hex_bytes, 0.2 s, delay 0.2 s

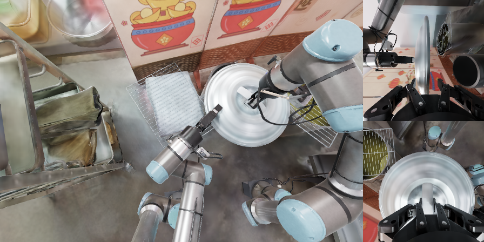R 281 533 198, 0 100 1, -69 0 -72, 31. L 162 563 168, 69 1 72, 0 100 -1, 68. Camera 1302, 6 97 22, 100 -6 0

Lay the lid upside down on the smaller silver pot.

800800800800800800FEB8047FD80A800800800AF8
